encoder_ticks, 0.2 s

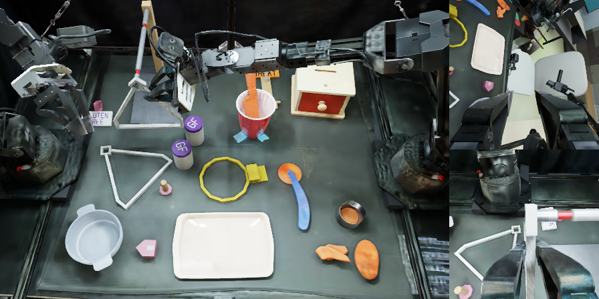R joints -12 24 -6 61 13 -67, 90 180 203, -2 90 -44, 100 3 2, 9. L joints 17 -51 40 -49 69 -1, -91 241 322, -56 -63 -54, -66 -6 75, 30. Camera -427 -3 812, 52 1 -85, 3 -100 0
1910,2327,1985,2746,2196,1282,9,2238,1466,2501,1489,2832,2038,30

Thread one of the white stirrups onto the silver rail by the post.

1905,2332,1978,2744,2196,1288,0,2238,1466,2501,1489,2832,2038,28
